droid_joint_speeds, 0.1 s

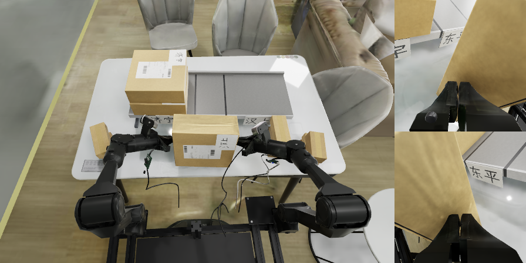R joints 3 72 -31 83 48 -87, 264 -118 177, 44 75 -49, 66 -64 -39, 0. L joints 7 73 -39 -69 57 80, 276 158 181, 42 -71 -57, -63 -68 38, 0. Camera -136 49 954, 50 0 -87, -1 -100 -1

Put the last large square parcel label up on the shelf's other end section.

[-0.31, 0.06, -0.25, 0.07, 0.39, 0.61, 1.00, -0.27, -0.01, -0.43, 0.11, -0.20, -1.13, 1.00]
